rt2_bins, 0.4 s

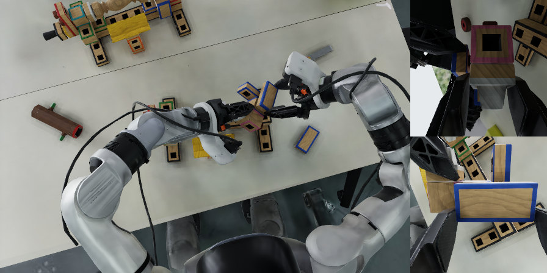R 302 -146 156, 19 71 -67, 80 -51 -32, 63. L 290 -81 158, 13 -82 -55, 2 56 -83, 31. Camera 146 32 834, 16 -4 -99, -22 -98 0

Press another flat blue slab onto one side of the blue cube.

0 127 131 123 128 130 128 188 129 128 128 128 128 129 255
